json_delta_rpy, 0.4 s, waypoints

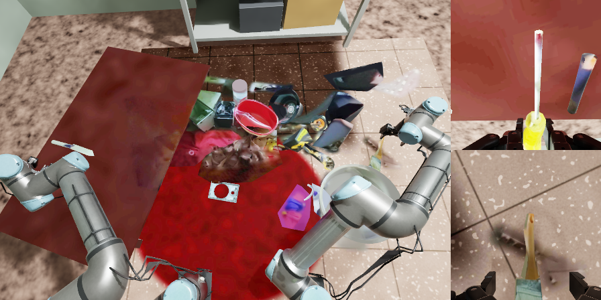R 689 -701 131, 1 0 -100, -42 -91 0, 88. L 423 881 381, 16 55 -82, -96 28 0, 27. Camera 146 -2 1266, 40 9 -91, 3 -100 -8

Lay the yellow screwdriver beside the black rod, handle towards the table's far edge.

{"right": {"position": {"x": 19.5, "y": -9.5, "z": -22.7}, "rotation": {"roll": 0.4, "pitch": 1.5, "yaw": 0.0}, "grip": 0.56}, "left": {"position": {"x": 1.7, "y": 1.4, "z": -20.6}, "rotation": {"roll": -0.1, "pitch": 0.0, "yaw": 0.1}, "grip": 0.01}}
